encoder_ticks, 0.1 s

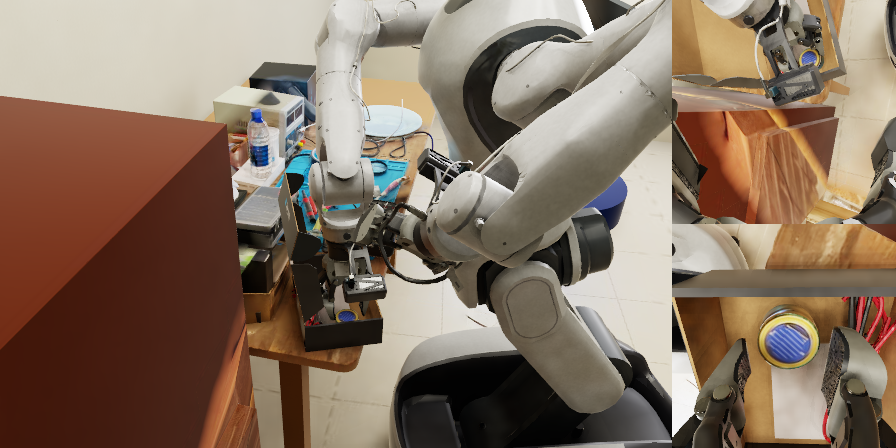R joints -168 114 141 -71 14 -7 41, 276 208 39, -3 26 -97, 99 12 0, 53. L joints 51 43 -22 -128 82 -16 52, 213 323 261, 28 -71 -64, -86 11 -50, 120. Camera 349 1063 786, -5 -84 -54, -100 6 0
137,3340,3655,1239,2208,1973,2515,53,2627,2538,1796,588,2982,1870,2636,120

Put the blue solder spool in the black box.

189,3321,3694,1202,2229,1975,2538,53,2627,2538,1796,588,2982,1870,2636,121
